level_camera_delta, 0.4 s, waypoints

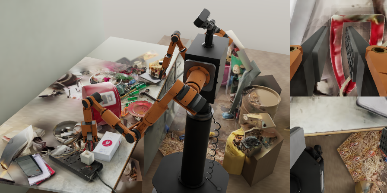R 123 1188 2003, -26 96 6, 38 4 92, 72. L -318 1288 1345, -1 100 0, -99 -1 -11, 18. Camera 1313, 0 56 83, 100 0 0

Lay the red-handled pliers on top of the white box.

R498500499 L500499491500500500482
